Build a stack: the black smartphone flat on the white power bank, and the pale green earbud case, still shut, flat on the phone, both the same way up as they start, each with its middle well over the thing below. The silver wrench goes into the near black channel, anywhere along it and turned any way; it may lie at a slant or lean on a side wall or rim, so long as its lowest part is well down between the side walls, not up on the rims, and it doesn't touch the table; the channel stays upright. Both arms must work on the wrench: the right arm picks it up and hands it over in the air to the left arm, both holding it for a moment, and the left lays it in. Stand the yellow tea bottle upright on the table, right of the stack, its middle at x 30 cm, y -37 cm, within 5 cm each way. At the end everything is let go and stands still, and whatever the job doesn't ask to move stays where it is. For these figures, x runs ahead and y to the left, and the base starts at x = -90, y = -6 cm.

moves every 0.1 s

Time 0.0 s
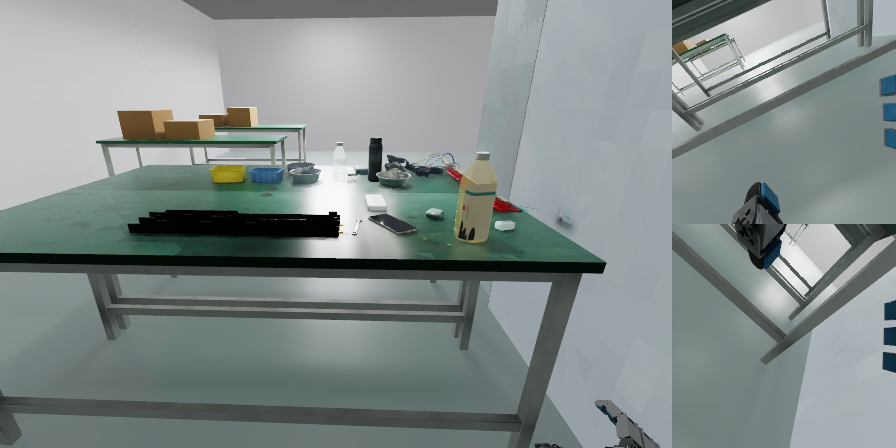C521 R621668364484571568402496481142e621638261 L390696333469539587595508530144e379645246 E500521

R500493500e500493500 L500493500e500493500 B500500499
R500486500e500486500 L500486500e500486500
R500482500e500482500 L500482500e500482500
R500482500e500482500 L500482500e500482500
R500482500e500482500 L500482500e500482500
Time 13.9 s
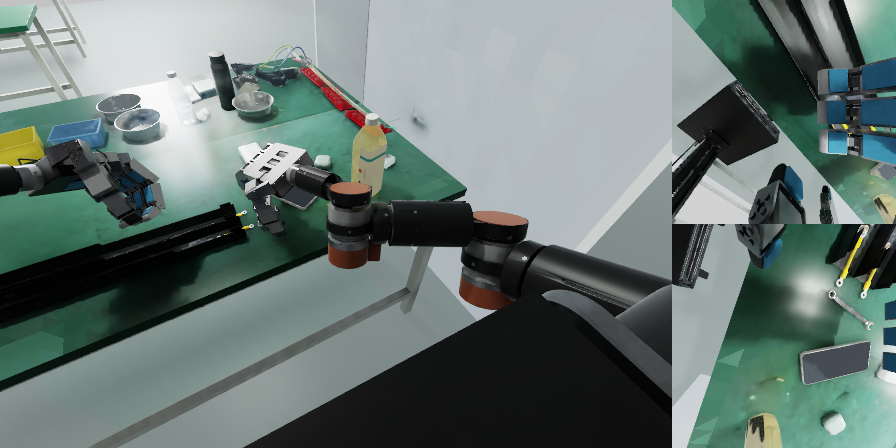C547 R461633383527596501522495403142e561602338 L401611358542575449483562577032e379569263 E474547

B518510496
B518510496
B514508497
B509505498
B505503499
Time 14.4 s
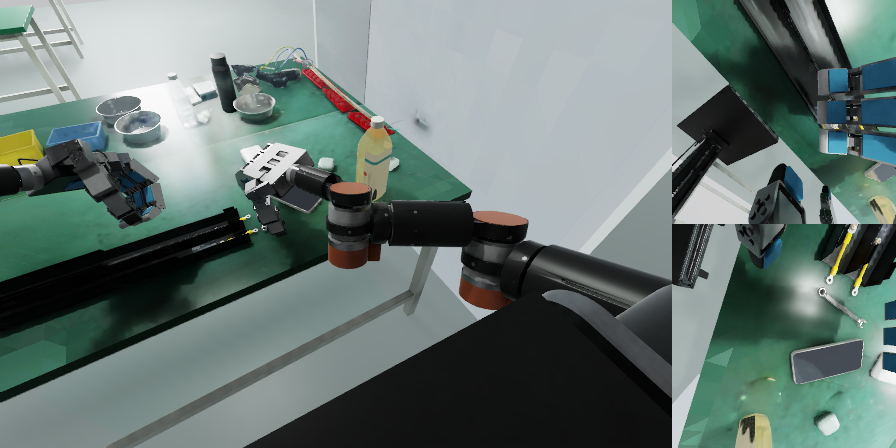C547 R466632382527596501522495403142e566601337 L406610357542575449483562577032e384568262 E474547

hold
hold
hold
R500507501499501500500
R500514502
R501524502500502500500
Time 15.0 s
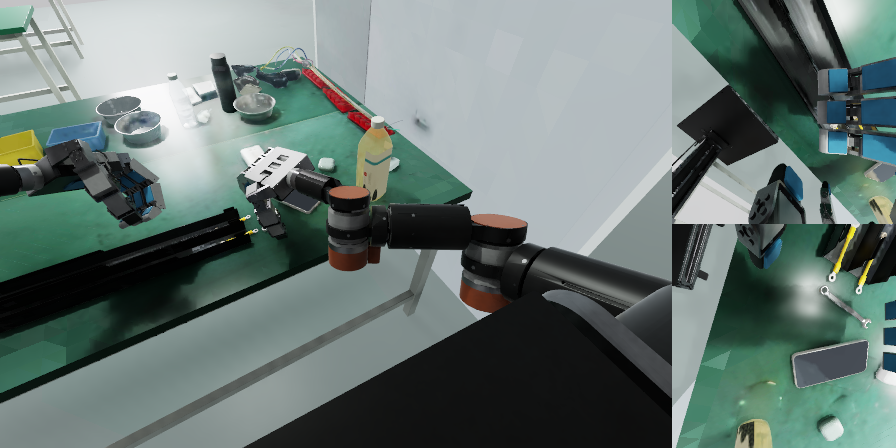C547 R466636383527596500521494402142e566603336 L406610357542575449483562577032e384568262 E474547

R502532503500503500500
R505527499
R507519495
R508513492
R508509491
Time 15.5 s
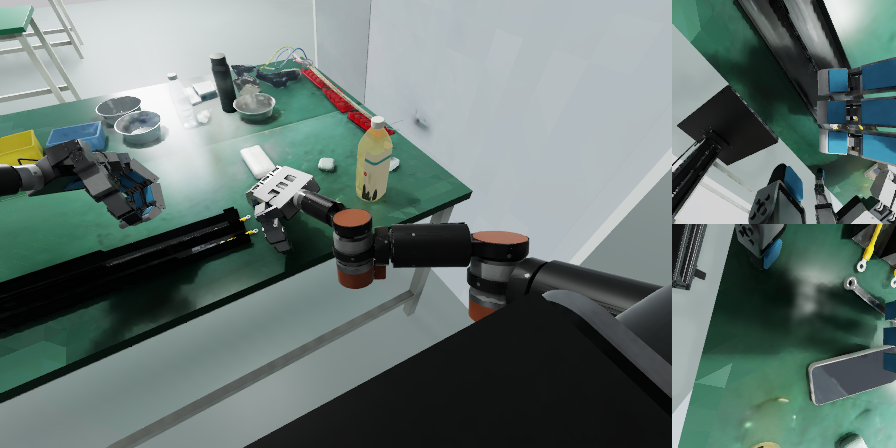C547 R469647381527596499519494402142e570609332 L406610357542575449483562577032e384568262 E474547

R512506484
R515504477
R518503472
R519502469
R520502468
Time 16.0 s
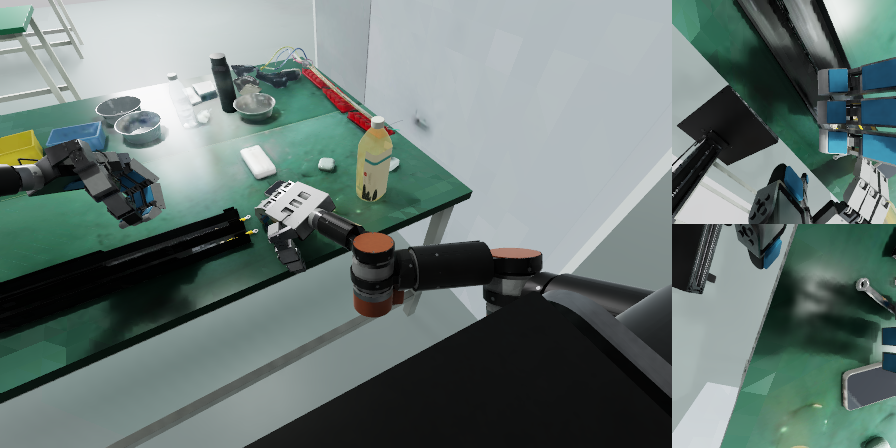C547 R477648367527596500519494402142e577616329 L406610357542575449483562577032e384568262 E474547

R520502468
R520502468e514510493
R519502468e513510492
R514502476
R510502483
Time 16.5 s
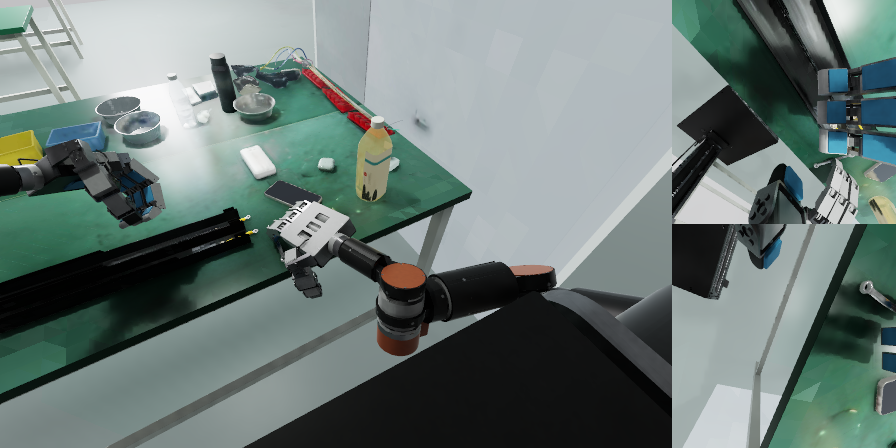C547 R486648352527596499519494402142e584622325 L406610357542575449483562577032e384568262 E474547

R505501492
R501501498
hold
hold
R505501493
R509501487
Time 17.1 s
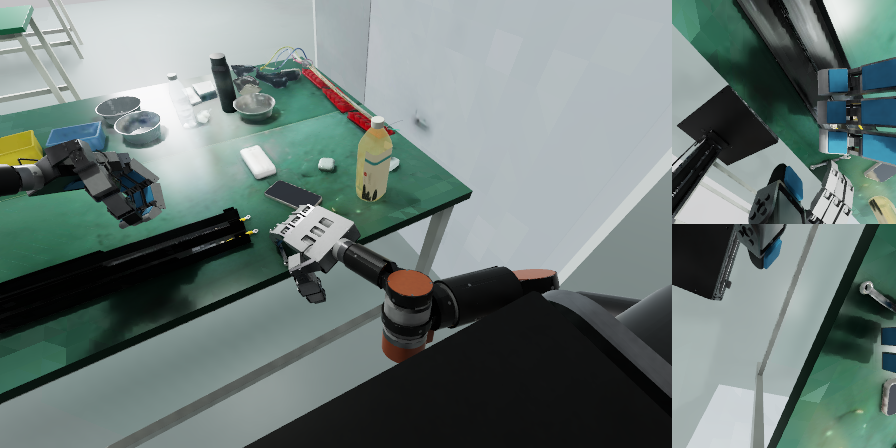C547 R488649349527596499519494402142e586624323 L406610357542575449483562577032e384568262 E474547

R514502479
R517503472
R514503476
R511502482
R506501491
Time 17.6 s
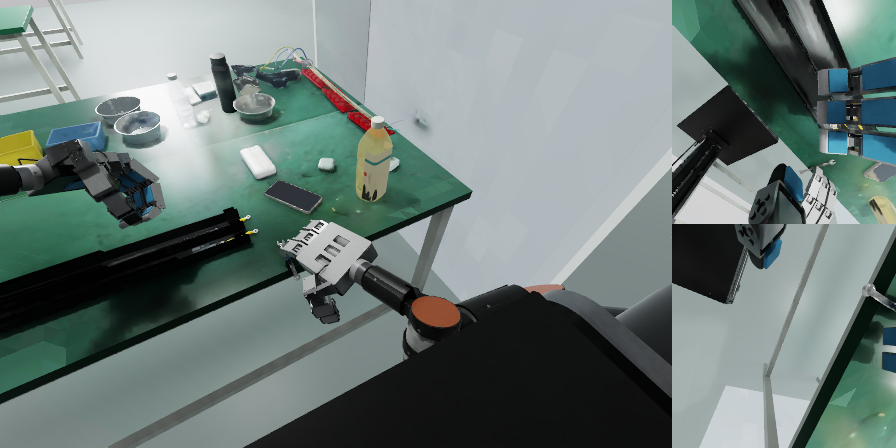C547 R495649339527596499519494402142e589627318 L406610357542575449483562577032e384568262 E474547

R502501498e500503494
R501492500e495501495
R500484499
R499480499
R499479500
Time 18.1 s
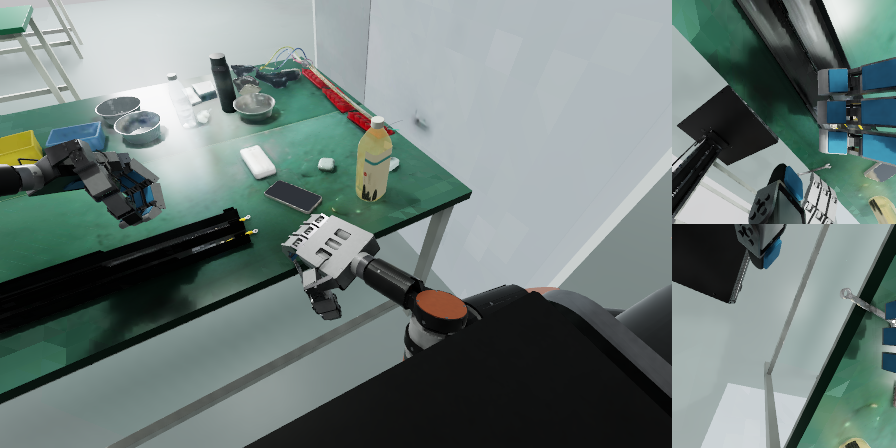C547 R496643338527596499519494402141e587627317 L406610357542575449483562577032e384568262 E474547

R499488500
R499496500e496501496
Re498502495
hold
hold
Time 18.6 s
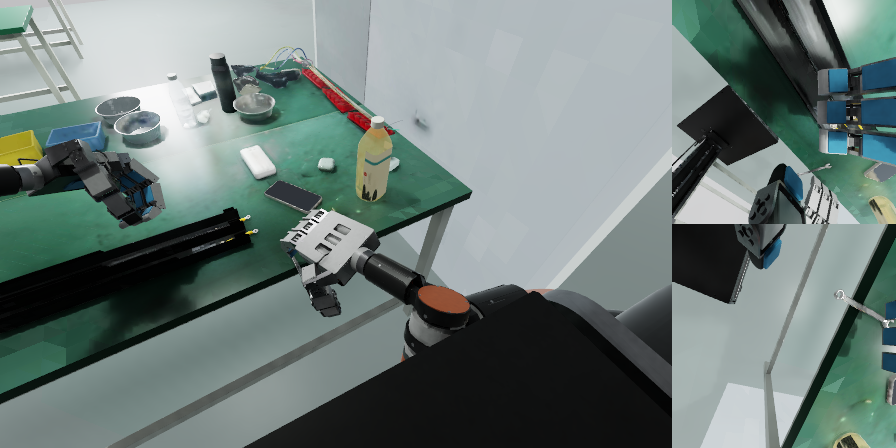C547 R495641338527596499519494402141e585627316 L406610357542575449483562577032e384568262 E474547

hold
R500500500496503502460
R501501500492506504460
R501501500483511509460
R501501500476516513460
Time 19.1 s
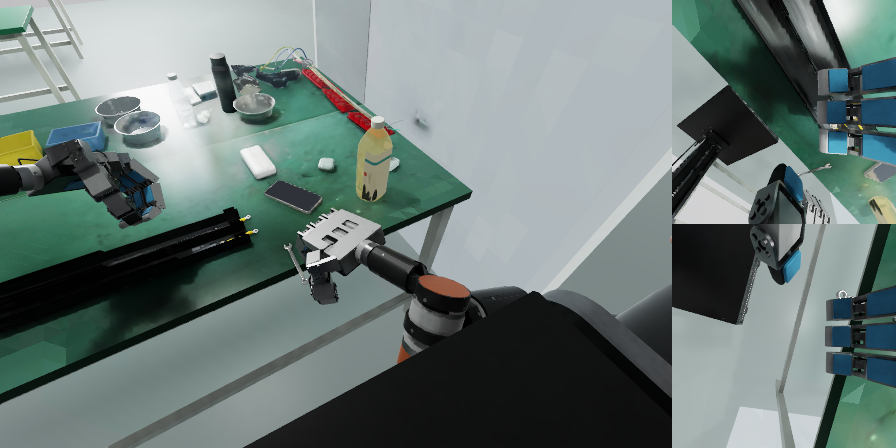C547 R496641339515596477507476403048e585629313 L406610357542575449483562577032e384568262 E474547

R502502500472522517488
R502502499469526520483
R503503499470529521493
R503503500471530521505
R501506499472531520500
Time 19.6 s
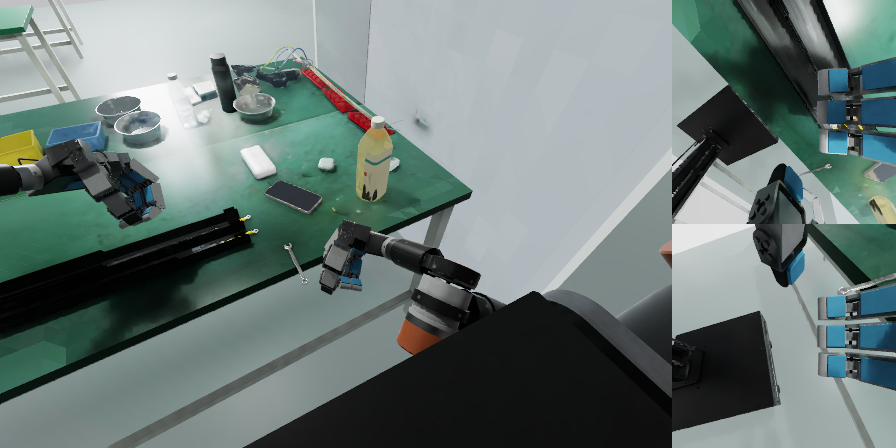C547 R496642339456564437483425436030e585634297 L406610357542575449483562577032e384568262 E474547

R499507499474533520500e501505470
R494511499477532519500e501503474
R490516500479531517500
R486518499481529515500
R483518499484526513500e489497482
